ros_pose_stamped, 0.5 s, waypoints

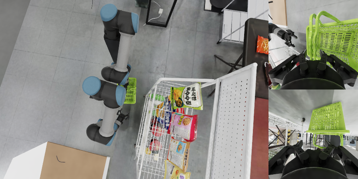R 170 -366 231, 34 90 -26, -94 33 -6, 85. L 137 -130 303, 9 -54 -84, -14 82 -55, 51. Camera 279 -356 1875, -3 16 -99, 99 17 0
right_pose: {position: {x: 0.1701, y: -0.3664, z: 0.2315}, orientation: {x: -0.474, y: 0.639, z: 0.330, w: 0.509}}
right_gripper: {position: 0.0846}
left_pose: {position: {x: 0.1366, y: -0.1298, z: 0.3032}, orientation: {x: -0.079, y: 0.955, z: -0.286, w: 0.025}}
left_gripper: {position: 0.0514}

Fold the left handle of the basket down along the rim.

right_pose: {position: {x: 0.1705, y: -0.3684, z: 0.2315}, orientation: {x: -0.473, y: 0.639, z: 0.330, w: 0.508}}
right_gripper: {position: 0.0848}
left_pose: {position: {x: 0.1363, y: -0.1279, z: 0.3032}, orientation: {x: -0.077, y: 0.957, z: -0.280, w: 0.022}}
left_gripper: {position: 0.0515}
